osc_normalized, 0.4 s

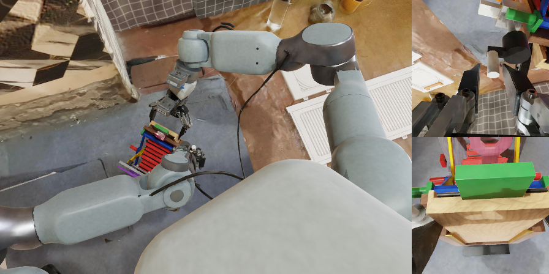R 427 -25 236, -32 61 -73, 87 49 3, 101. L 316 -73 308, 35 -36 -86, 72 70 0, 23. Camera 98 18 1202, 25 -15 -96, -52 -85 0

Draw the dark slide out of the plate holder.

[0.020, -0.258, 0.148, 0.026, 0.025, -0.072, -1.00, 0.050, 0.187, 0.180, -0.069, -0.048, -0.087, -0.10]
